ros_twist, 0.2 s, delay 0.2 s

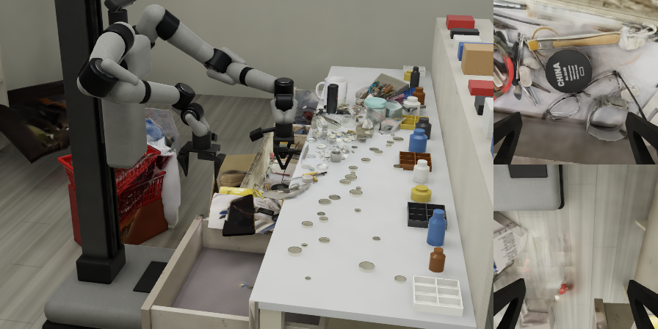R 294 -188 -37, -4 -1 -100, 100 -1 -4, 89. L 511 26 -62, 0 -1 -100, -17 99 -1, 89. Camera 802 -1968 775, -19 90 -39, 98 20 0

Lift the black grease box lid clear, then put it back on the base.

right_twist: {linear: {x: 0.000, y: 0.000, z: 0.000}, angular: {x: 0.00, y: 0.00, z: 0.00}}
right_gripper: {position: 0.089}
left_twist: {linear: {x: -0.003, y: -0.004, z: -0.024}, angular: {x: 0.01, y: 0.03, z: 0.00}}
left_gripper: {position: 0.084}
